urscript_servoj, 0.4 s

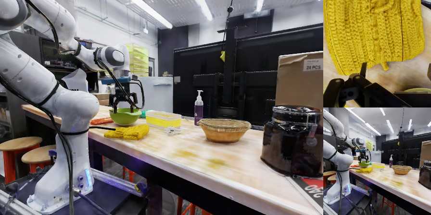R joints -2 -53 -2 -162 -7 106 -15, 257 -46 96, -7 -9 -99, -23 97 -7, 88. Camera -385 -579 235, 89 43 -13, 44 -90 0
servoj([-0.0425, -0.9172, -0.0404, -2.8351, -0.1206, 1.8545, -0.2651])
rq_move(0)

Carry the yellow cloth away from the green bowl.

servoj([-0.0225, -1.0741, -0.0122, -2.9466, -0.1448, 1.7943, -0.2908])
